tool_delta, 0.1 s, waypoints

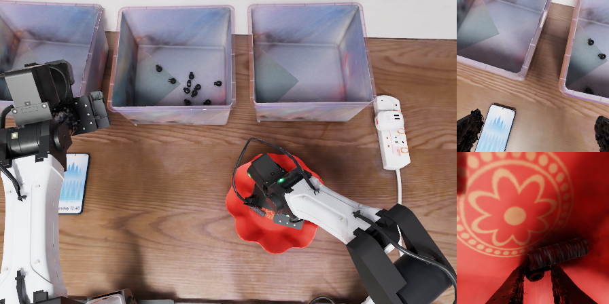R 173 895 193, 28 95 13, 25 -20 95, 20. L -295 665 338, -13 77 62, 98 0 21, 89. Camera 914, 1 94 35, 100 -1 0

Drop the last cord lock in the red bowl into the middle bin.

R501501500499501502480 L500500500500500500500
